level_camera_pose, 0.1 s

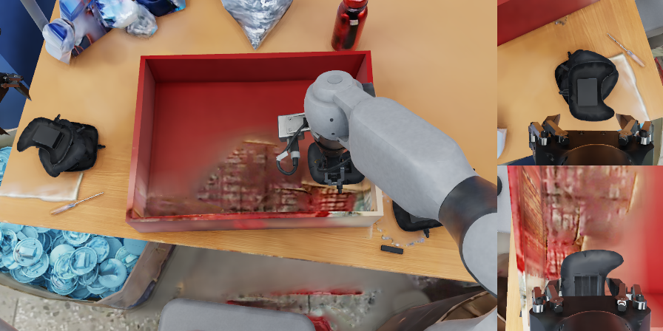R 170 986 339, 14 99 0, -5 0 100, 67. L -483 973 447, 13 99 -2, -40 3 -92, 85. Camera 1135, 0 94 33, 100 0 0
R542746335514599500495500600067 L379743362513599498460503408085

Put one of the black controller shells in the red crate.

R543747335514599500496500600044 L379744362513599498460503408085
